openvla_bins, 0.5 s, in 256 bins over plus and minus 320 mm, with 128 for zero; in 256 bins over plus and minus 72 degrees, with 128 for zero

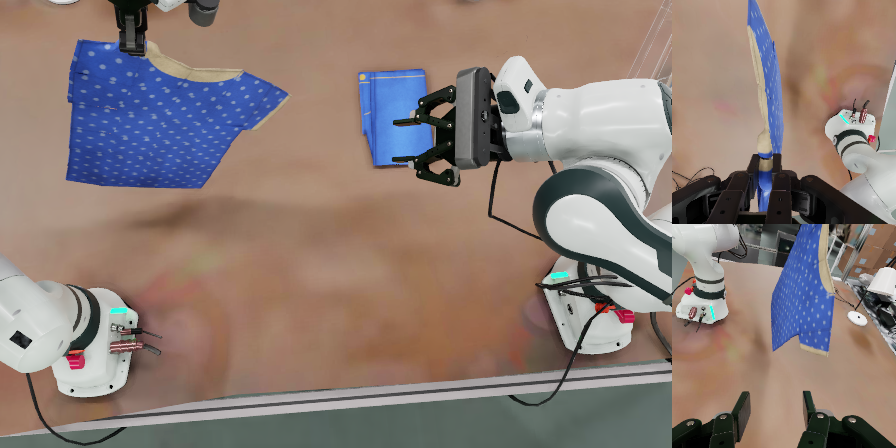R 98 -124 822, -77 -2 64, 3 -100 0, 51. L -262 -239 718, -27 29 92, 10 96 -27, 11. Camera 1202, -1 -27 -96

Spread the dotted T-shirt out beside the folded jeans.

128 128 128 128 128 128 154 128 128 128 128 128 128 0
